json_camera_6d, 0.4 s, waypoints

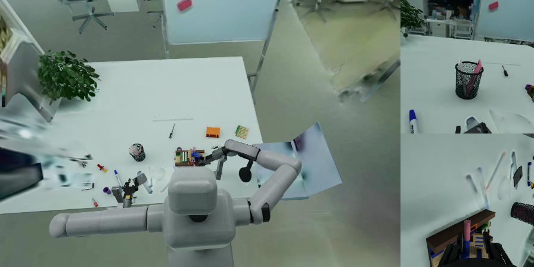R -11 185 1364, -71 39 59, -71 -35 -61, 32. L -402 280 1318, 1 -66 75, 99 -9 -9, 35. Camera 1345, 0 -52 -86
{"right": {"position": [-0.011, 0.185, 1.364], "rotation": [0.027, 0.852, -0.523, -0.706, -0.354, -0.613], "gripper": 0.032}, "left": {"position": [-0.402, 0.280, 1.318], "rotation": [-0.128, -0.745, -0.655, 0.992, -0.089, -0.092], "gripper": 0.035}}

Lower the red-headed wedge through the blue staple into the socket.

{"right": {"position": [-0.011, 0.185, 1.364], "rotation": [0.028, 0.852, -0.523, -0.706, -0.354, -0.613], "gripper": 0.033}, "left": {"position": [-0.515, 0.385, 1.263], "rotation": [-0.148, -0.710, -0.688, 0.920, -0.354, 0.167], "gripper": 0.035}}
